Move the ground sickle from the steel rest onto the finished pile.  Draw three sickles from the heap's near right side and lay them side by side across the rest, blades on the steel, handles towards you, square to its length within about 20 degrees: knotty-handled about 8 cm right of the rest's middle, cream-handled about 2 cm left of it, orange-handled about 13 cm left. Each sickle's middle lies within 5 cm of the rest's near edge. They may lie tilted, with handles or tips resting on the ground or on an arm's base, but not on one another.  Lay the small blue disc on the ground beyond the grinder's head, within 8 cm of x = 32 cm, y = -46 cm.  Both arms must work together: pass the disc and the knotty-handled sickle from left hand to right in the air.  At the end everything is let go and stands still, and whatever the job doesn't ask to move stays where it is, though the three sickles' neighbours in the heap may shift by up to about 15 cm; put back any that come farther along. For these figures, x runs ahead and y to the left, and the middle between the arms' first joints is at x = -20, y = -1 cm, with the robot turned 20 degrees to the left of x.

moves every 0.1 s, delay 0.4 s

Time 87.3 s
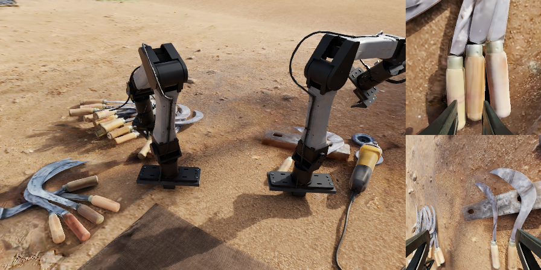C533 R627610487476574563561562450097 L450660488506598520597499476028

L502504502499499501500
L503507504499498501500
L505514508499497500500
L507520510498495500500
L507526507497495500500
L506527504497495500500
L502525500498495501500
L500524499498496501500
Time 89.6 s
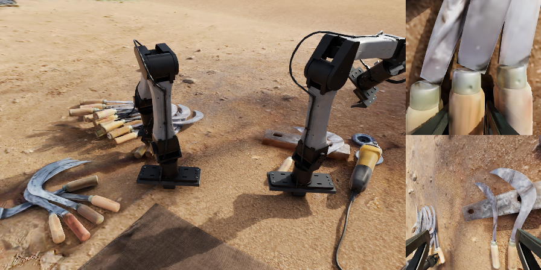C533 R627610487476574563561562450097 L453675494505598521598499480035

L501501497
L501501497499500500465
L501501498499500500465
L502501497499500499471
L502501498499500499471
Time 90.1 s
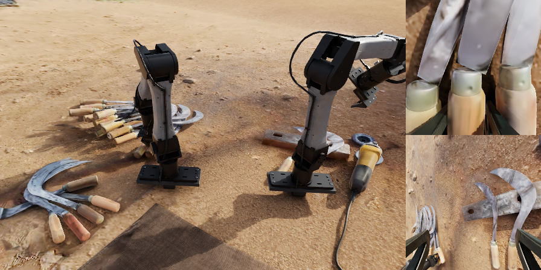C533 R627610487476574563561562450097 L453675493505598521598499481035

L503501498500500498471
L500499493499500499490
L497498487498501499490
L493495478497503499490
L489492468495504499490
L488489462494505500490
L489488461494507500490
L490488462494508500490
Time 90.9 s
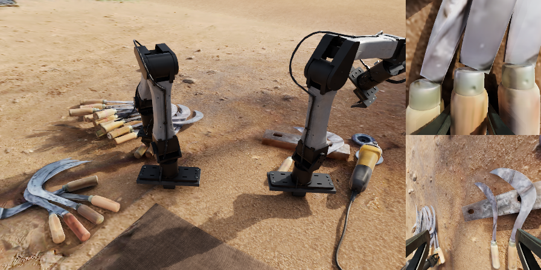C533 R627610487476574563561562450097 L451675492504598520598500481030

L490488462494509500490
L491488463495510499490
L493488464495511499490
L498489469495515499490
L503489475496518499490
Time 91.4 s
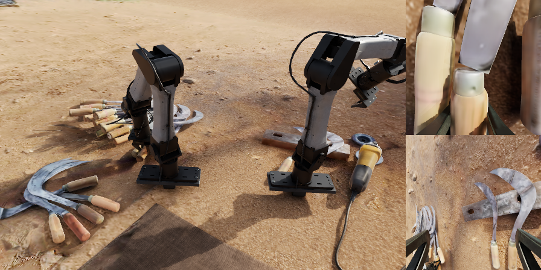C533 R627610487476574563561562450097 L443671477502599514598501480030

L512489481497523499490
L518489485497527498490
L526490489498530497490
L531491492498531495490
L537491497499529494490
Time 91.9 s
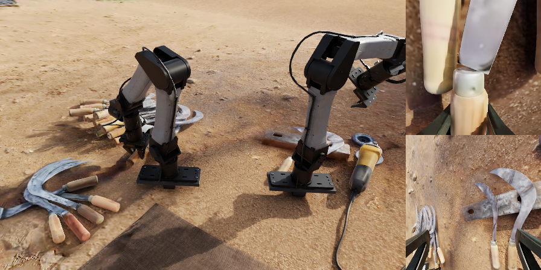C533 R627610487476574563561562450097 L439668469500599510596503471030

L540490500501526493490
L544489504503519492490
L545486509506512491490
L547485515508505490490
L551485517509500487490
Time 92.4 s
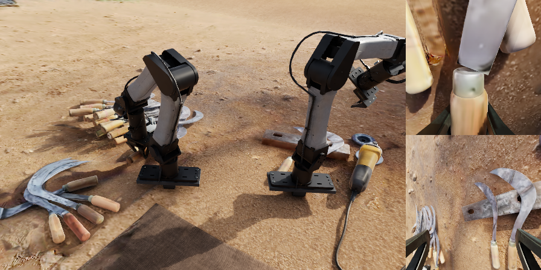C533 R627610487476574563561562450097 L447666467502600507582502442030

L554486517509496485490
L554485518509494485490
L554484518509493486490
L553484518508492486490
L553485515507491488490
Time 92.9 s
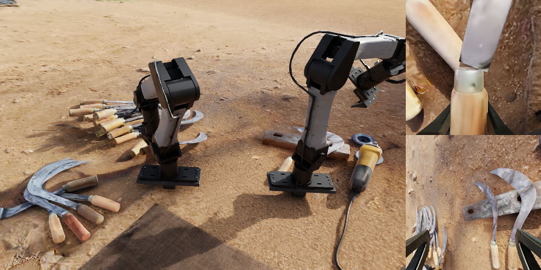C533 R627610487476574563561562450097 L463662472506599512573504431030

L552486514506490490490
L551486513506490493490
L548486514506488496490
L547485515506487498490
L547483517507487498490
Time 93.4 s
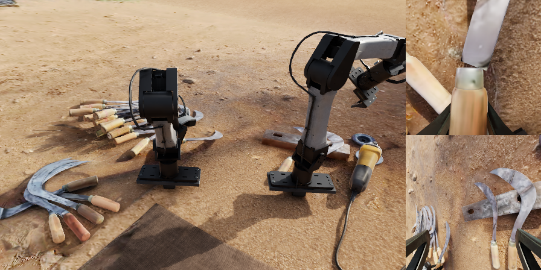C533 R627610487476574563561562450097 L480659475512598516573502431030

L546482518507487498490
L541482517507488497490
L537483518507489497490
L527484516507491495490
L525484516507492495490
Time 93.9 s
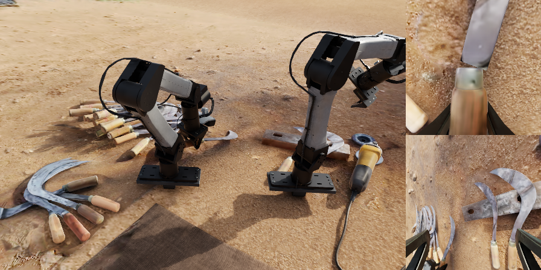C533 R627610487476574563561562450097 L496659474506598517575506434030

L523484515506494495490
L525484515506495496490
L523485514506497495490
L522485512506497495490
L521486512505498495490
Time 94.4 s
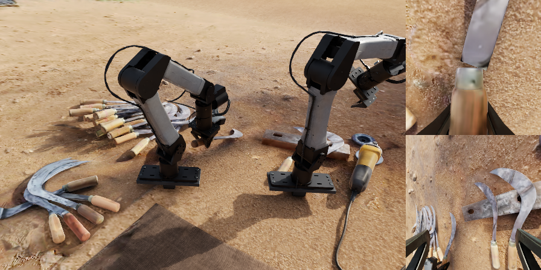C533 R627610487476574563561562450097 L504658475503598518580509440030

L522485512505498495490
L522485512505499495490
L519486511505499495490
L516486511505499495490
L513487511505500495490
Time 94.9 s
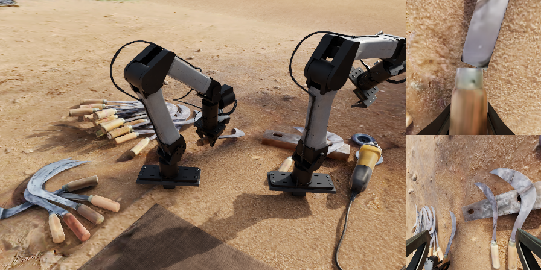C533 R627610487476574563561562450097 L508657476501598519581510443030

L512487511505500495490
L512487511505500495490
L512487511505500495490
L511488510504500496490
L509491507504500497490
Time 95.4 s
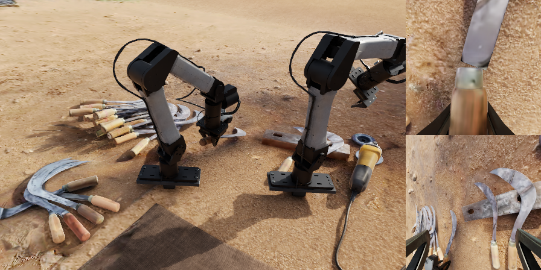C533 R627610487476574563561562450097 L510657476501598519582510443030

L505494504503500498490
L502497502
L501498502
L501498502
L501499502
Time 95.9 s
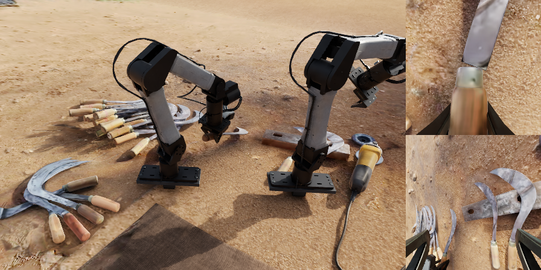C533 R627610487476574563561562450097 L512655478503597522582510444030

hold
hold
hold
hold
hold
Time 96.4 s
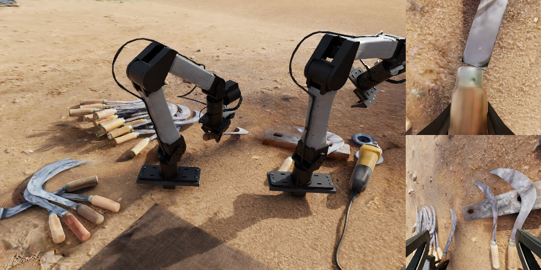C533 R627610487476574563561562450097 L513654479504597523582510444030

hold
L500500500502500498490
L500499500505501496490
L500499501510501492490
L499500501514502491490
L501500502517502489490
L504498506519502488490
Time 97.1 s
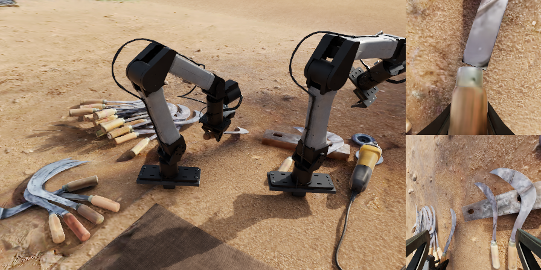C533 R627610487476574563561562450097 L513653480507596526582509444030

L507497511520500487490
L510494516520499486490
L512493518519498487490
L513492519517497488490
L513491517516498489490
